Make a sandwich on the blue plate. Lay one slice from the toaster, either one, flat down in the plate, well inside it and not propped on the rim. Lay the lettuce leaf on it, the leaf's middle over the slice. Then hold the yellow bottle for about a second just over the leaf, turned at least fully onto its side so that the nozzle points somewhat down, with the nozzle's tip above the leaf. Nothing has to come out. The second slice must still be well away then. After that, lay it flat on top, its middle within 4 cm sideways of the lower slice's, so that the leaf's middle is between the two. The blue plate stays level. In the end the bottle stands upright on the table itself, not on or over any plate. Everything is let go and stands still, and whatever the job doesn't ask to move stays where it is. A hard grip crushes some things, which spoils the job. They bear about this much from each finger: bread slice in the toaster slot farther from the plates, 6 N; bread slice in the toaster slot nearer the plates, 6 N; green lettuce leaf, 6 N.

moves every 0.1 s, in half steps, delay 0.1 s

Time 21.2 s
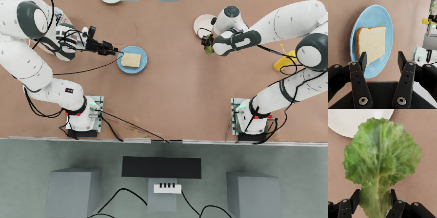C578 R569768409497600506593505465057e625624336 L425767405586551500551414498056e377627351

R390520493492490500500 L434396483498504512500
R388518493494490500500 L426410487498504516500
R388518493494492500500 L420424493500506522500
R388518491494492500500 L414436497500506526500
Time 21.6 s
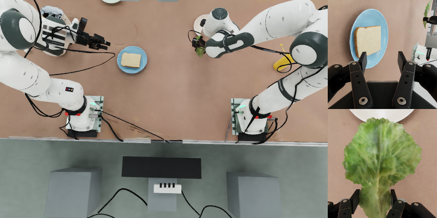C578 R555768406495600506595506470057e621626340 L415755407583556499556417496056e373622336

R388520491492490498500 L412444505500506528500
R388520491492490498500 L408448513502506530500
R388520493492490498500 L406450517502506532500
R388520493494490500500 L406450519502506532500
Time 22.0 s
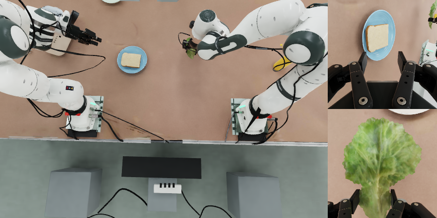C578 R541768404495600506597507475057e616628343 L403748409576565497565424492056e371621327

R388522491494490500500 L404450519502504532500
R388522491494492498500 L404450519502504532500
R388522489492492498500 L404450517500504532500
R386522489492492498500 L404450517500504532500
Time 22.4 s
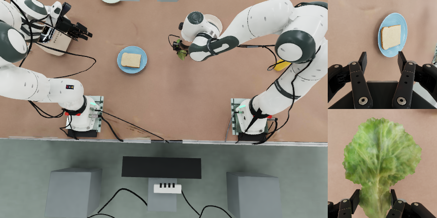C578 R526768401493600507598508480057e610632347 L390743414566575497575434488056e371620323

R386524491494490498500 L404448515500506532500
R386524491494490498500 L404446515500506532500
R386526491494492498500 L404446513500506532500
R388526491494492498500 L404446513498504532500
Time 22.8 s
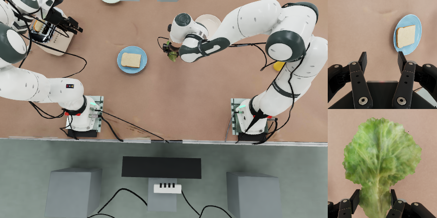C578 R512768399493600507599508485057e604636350 L377738420554584497583446484056e371620322

R388526491494492498500 L404446511498504532500
R388526491494492498500 L402448511498504532500
R388526493494492498500 L400454513498504532500
R388528493494492498500 L398458513498504532500
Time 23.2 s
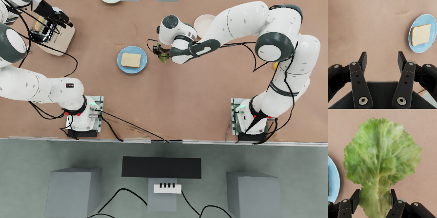C578 R497768396492599506599509490057e597641352 L364732424542591498589459480056e370620321

R388528493494492496500 L396468515498504532500
R388530493494492496500 L394474517496502532500
R386530493494492498500 L390484519496502530500
R386532495496492498500 L386492523496502530500
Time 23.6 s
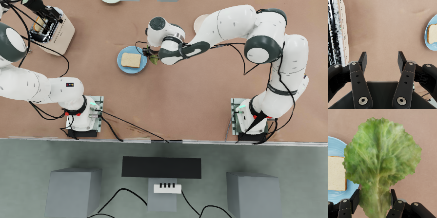C578 R482768393491599506599509496057e589648353 L351727427530595499593471476056e370620322

R388532495496492498500 L384502527498502530500
R390534495496490496500 L382508531498502530500
R394538497496492496500 L382514531498504530490
R398544499496492498500 L382516529498504528490
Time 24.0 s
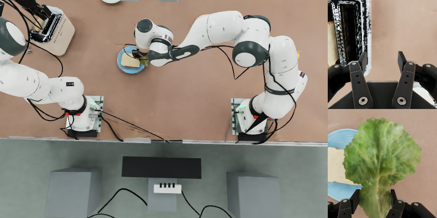C578 R467768390490599506600510500057e581657354 L337728431519598500595482475055e369621327

R410558501496492498500 L386518529500506526490
R424566503494494498500 L394518525500506524500
R444566508494494496500 L410514519498506522500
R456566510494494496500 L424512515498504518500
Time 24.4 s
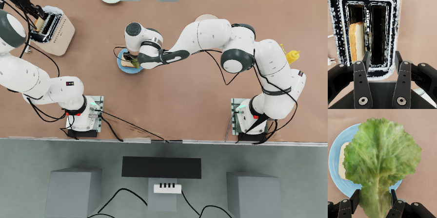C578 R455771388490599506599510502057e573668353 L324731435509600501596491474046e367622333

R466564512496494496500 L434506513498504516500
R472560510496496496500 L440504512498504516500
R478556508496496496500 L446500508498504514500
R484552506494496496500 L456496504498504512500
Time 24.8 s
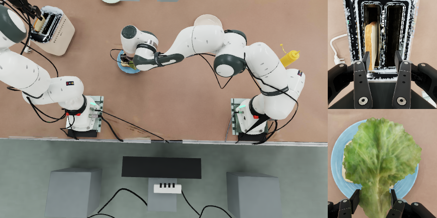C578 R450776388490599506599510503057e569676352 L318734437505600501596495473046e366623337

R488548506494496496500 L464494502498504512500
R490548508494496496500 L468492500498502510500
R492548508494496496500 L472492498498502510500
R492550506496496496500 L472492498498502510500
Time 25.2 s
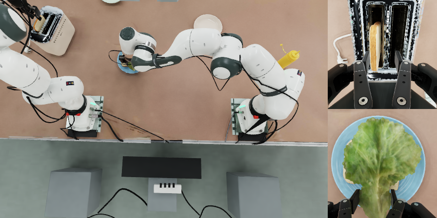C578 R448779388490599506599510503057e567681351 L317734438504600501596496473046e366623338

R494546506496496498500 L472492498498502510500
R498542506496496496500 L478492500498500508500
R500536506494496496500 L486494500
R502532508494496496500 L494498500
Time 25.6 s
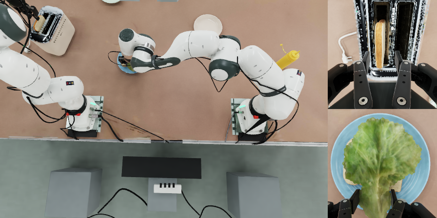C578 R447781388490599506599510503057e566684351 L314733438501600500596499471046e366623338

R504532508494496496500
R504532506494496496500
R502530504
R496518504
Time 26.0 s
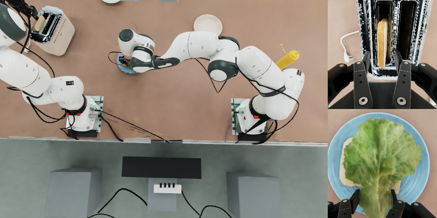C578 R448783388492600506600508505057e565686351 L313733438500600500596500472046e366623338

R492504502
R492492500
R494488496
R498488494
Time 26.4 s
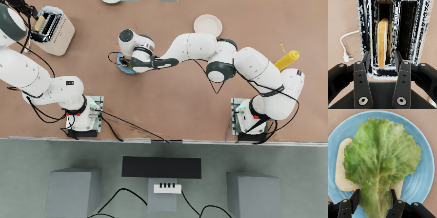C578 R447786389492600505600508505057e565690351 L313733438500600500596500472046e366623338

R502494494
R504498496
R506500498
R506500500
